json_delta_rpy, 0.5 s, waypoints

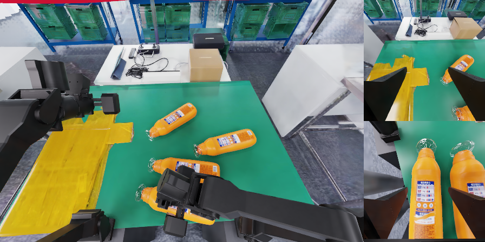R 83 3 84, 11 42 -90, 97 -23 1, 86. L 358 251 281, 76 -1 -65, -1 -100 1, 86. Camera 5 -26 641, 59 -1 -80, -2 -100 0

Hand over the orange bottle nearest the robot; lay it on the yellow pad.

{"right": {"position": {"x": 1.2, "y": 12.8, "z": -44.1}, "rotation": {"roll": -0.3, "pitch": -0.1, "yaw": -0.3}}, "left": {"position": {"x": -0.1, "y": -0.2, "z": -0.2}, "rotation": {"roll": 0.0, "pitch": 0.0, "yaw": -0.1}}}
